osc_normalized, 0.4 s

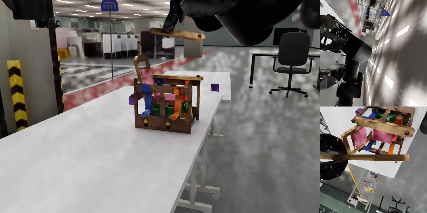R 436 -127 325, 15 79 -60, -27 61 74, 11. L 363 -197 520, 5 -98 18, -96 0 28, 52. Camera 174 842 318, 27 -92 -27, -96 -28 0

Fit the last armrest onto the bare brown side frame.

[0.008, 0.235, 0.005, 0.371, 0.117, -0.195, 1.00, -0.207, -0.082, 0.108, 0.028, -0.409, -0.193, -0.08]
